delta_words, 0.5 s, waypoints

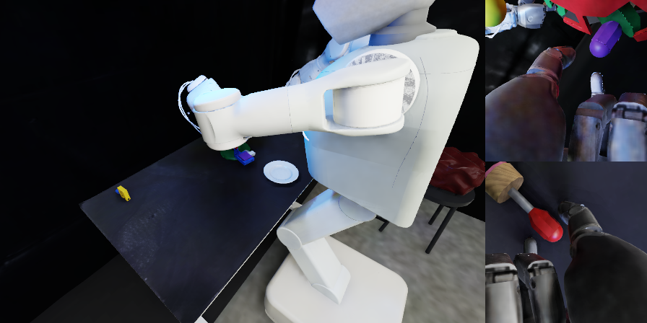R 243 603 1296, 23 82 53, 92 -1 -39, 45, tips -51 -67 203, -49 -124 203, -26 -75 100, -5 -78 93, 13 -85 83. L -103 396 943, 44 72 54, -77 -1 64, 33, tips -45 75 197, -44 115 197, -25 77 99, -4 79 94, 15 84 84. Camera 622, 0 62 79, 100 0 0

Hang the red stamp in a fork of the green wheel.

R down 4 away 1 cw 1 close 17t503494499i503508499m500500500l500500500 L tipaway 0 open 2t500500500i500500500l500500500
